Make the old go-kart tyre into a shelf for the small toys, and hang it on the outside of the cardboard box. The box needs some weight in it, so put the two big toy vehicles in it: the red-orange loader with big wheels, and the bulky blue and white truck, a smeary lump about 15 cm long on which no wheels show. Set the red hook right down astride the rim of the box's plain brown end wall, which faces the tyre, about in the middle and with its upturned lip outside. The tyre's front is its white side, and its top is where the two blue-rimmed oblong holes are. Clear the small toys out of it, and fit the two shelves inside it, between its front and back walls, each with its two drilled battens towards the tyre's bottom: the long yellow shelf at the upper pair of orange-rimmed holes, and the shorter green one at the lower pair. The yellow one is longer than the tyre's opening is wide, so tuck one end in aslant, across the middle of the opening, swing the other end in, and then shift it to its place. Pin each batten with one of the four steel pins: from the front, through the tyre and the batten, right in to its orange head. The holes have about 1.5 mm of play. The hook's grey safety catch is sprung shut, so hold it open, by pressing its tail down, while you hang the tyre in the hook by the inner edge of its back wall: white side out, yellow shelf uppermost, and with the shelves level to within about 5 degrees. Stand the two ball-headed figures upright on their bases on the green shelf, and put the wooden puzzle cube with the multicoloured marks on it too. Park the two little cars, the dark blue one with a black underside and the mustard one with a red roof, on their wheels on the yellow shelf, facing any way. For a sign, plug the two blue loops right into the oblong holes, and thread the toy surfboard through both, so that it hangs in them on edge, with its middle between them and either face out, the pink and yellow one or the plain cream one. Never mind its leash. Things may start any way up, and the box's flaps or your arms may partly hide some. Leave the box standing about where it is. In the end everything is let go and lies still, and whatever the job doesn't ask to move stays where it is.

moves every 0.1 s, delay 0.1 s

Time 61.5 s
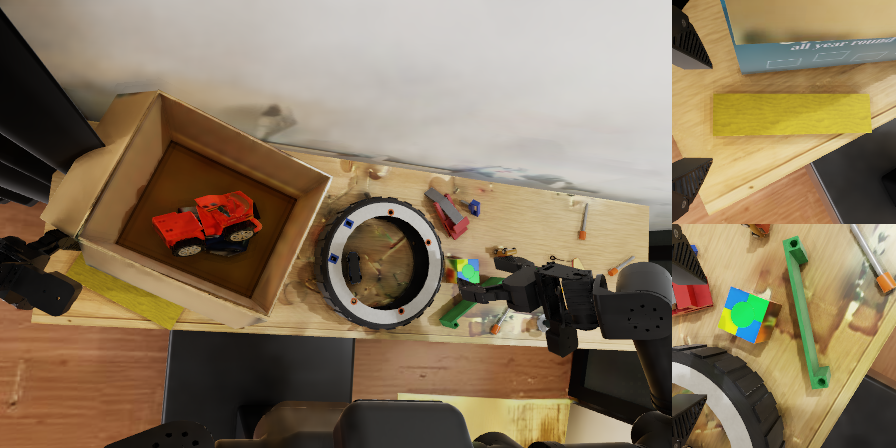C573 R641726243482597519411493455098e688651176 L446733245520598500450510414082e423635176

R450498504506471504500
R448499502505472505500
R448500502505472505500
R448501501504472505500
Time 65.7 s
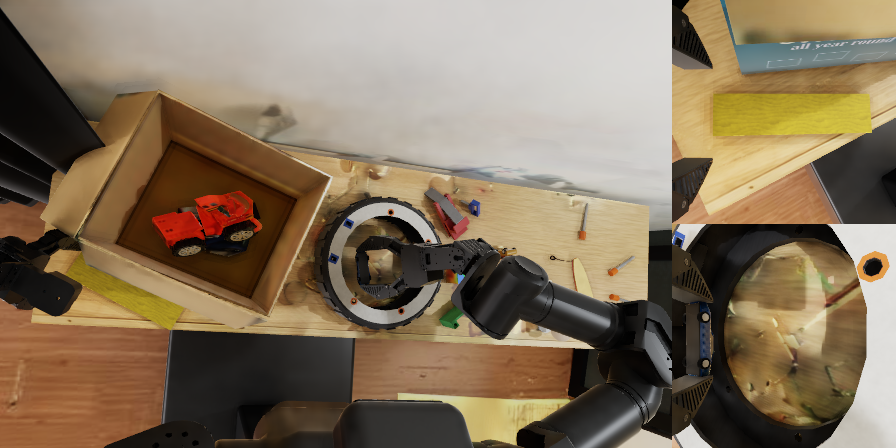C573 R584738244451587494511500401070e679659206 L446733245520598500450510414082e423635176

hold
hold
hold
R505495501500500498490
R510490502500501497490
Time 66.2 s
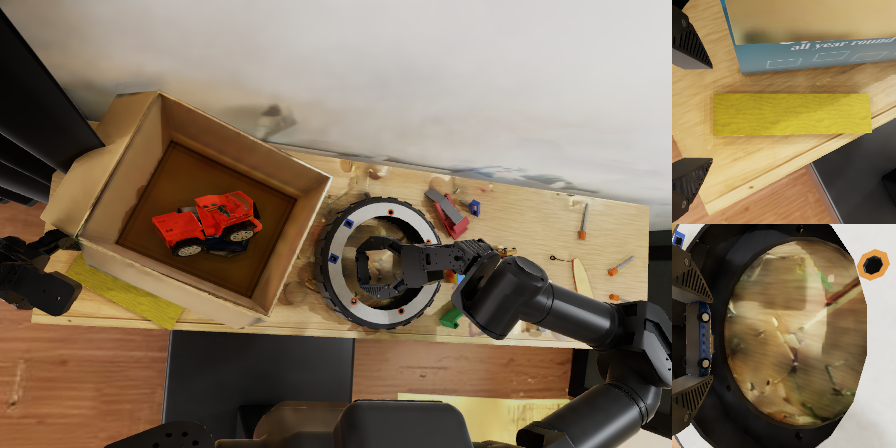C573 R584738244451587494511499401070e679659205 L446733245520598500450510414082e423635176

R517482505501501495490
R522478505500501493490
R533470509501502488490
R543464511501503485490
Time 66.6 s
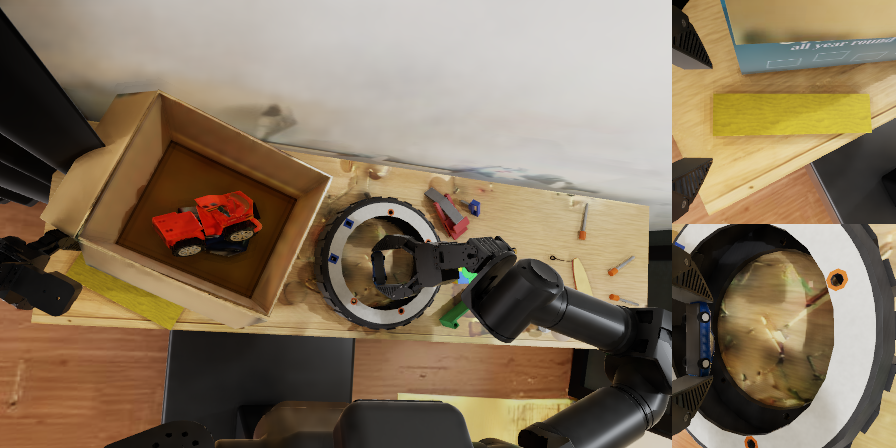C573 R591733244457590493510497401070e680656205 L446733245520598500450510414082e423635176

R551464515501503482490
R557468515500504480490
R561478514500504479490
R565486514500504478490
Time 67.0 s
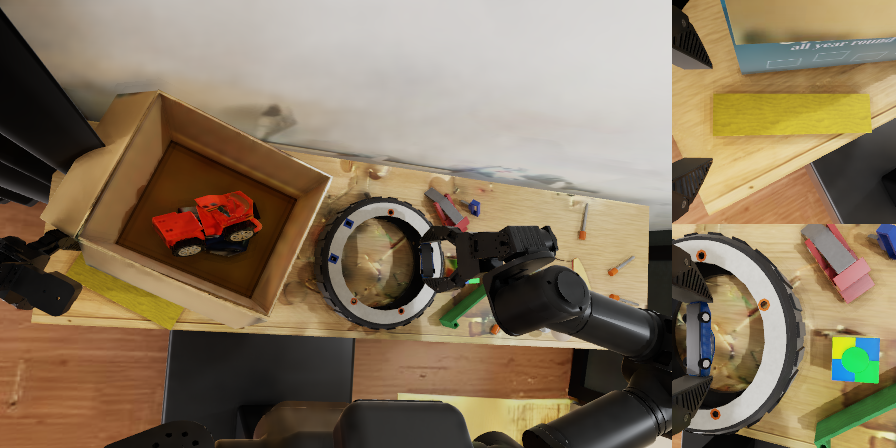C573 R615718249486599494504494400070e680646204 L446733245520598500450510414082e423635176

R567494512499504477490
R567498512499504477490
R568500511498504477490e490462503
R570498512499505476490
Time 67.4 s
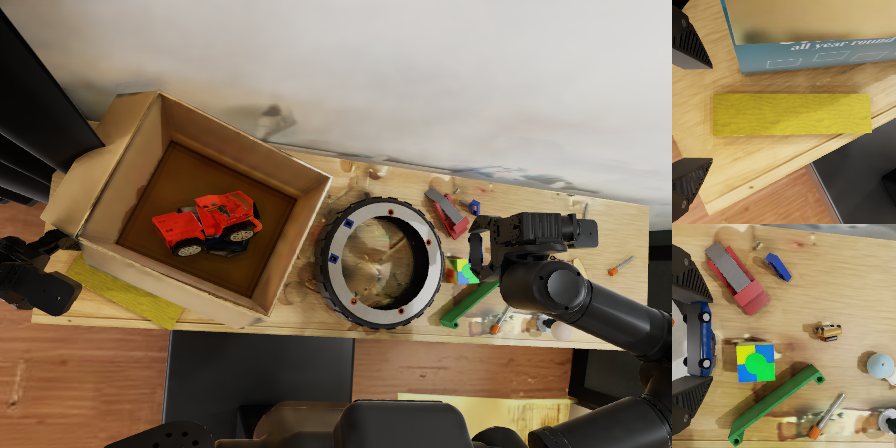C573 R642716254517598492497493400070e679637204 L446733245520598500450510414082e423635176

R572496513499505476490
R571497512498505476490
R570501512499505476490
R569506510499504476490
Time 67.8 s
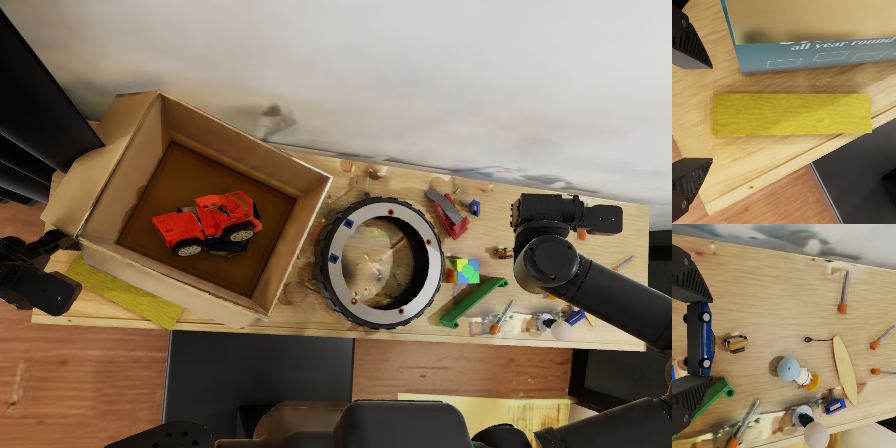C573 R670716260548587489488494401070e672625210 L446733245520598500450510414082e423635176

R566517508498504477490e471500536
R563525507497504478490e470514541
R556529506497504481490
R549533504497504483490
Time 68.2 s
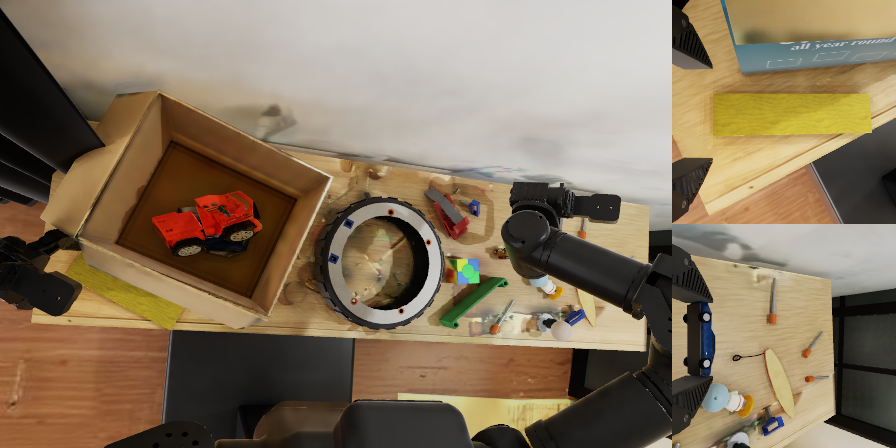C573 R696723264572568485481498402070e661626223 L446733245520598500450510414082e423635176

R543537504498503485490e477546532
R538540504498502486490e474550529
R522540503498501491490
R509544499499500497490
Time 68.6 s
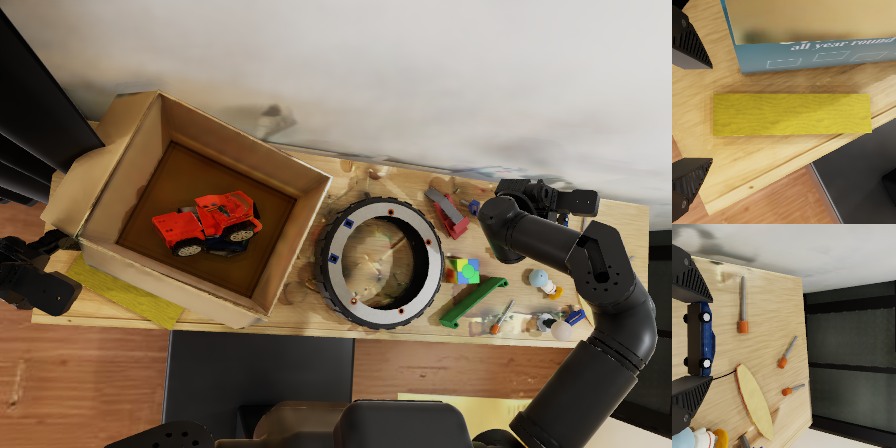C573 R713737267583552481477501403070e653644234 L446733245520598500450510414082e423635176

R502535498
R500524498e487520507
R499514500e487511507
R500507503
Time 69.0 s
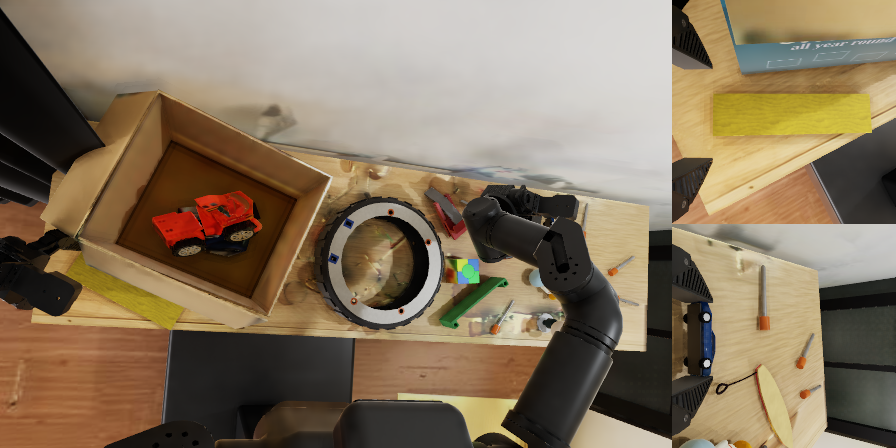C573 R714750266584551480477500403070e650656236 L446733245520598500450510414082e423635176

R501505500
R500504500
R500502502
R500501501
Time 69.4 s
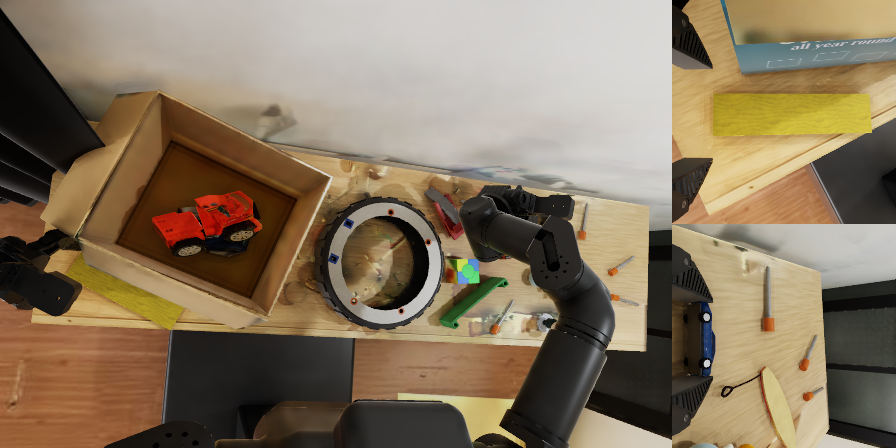C573 R714752266584551480477500403070e648658237 L446733245520598500450510414082e423635176

hold
hold
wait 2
R500501501500500500520
R500500501500500500520
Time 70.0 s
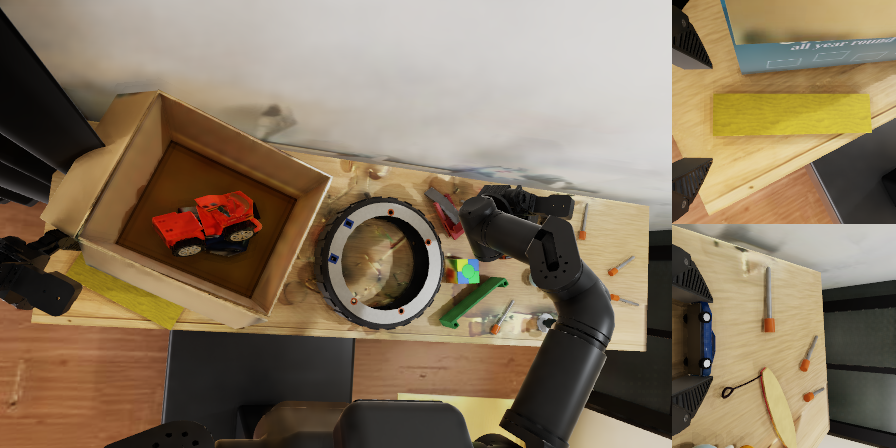C573 R714752266584551480477500403070e648658237 L446733245520598500450510414082e423635176

R500500500500500500517
R500500500500500500508
hold
hold
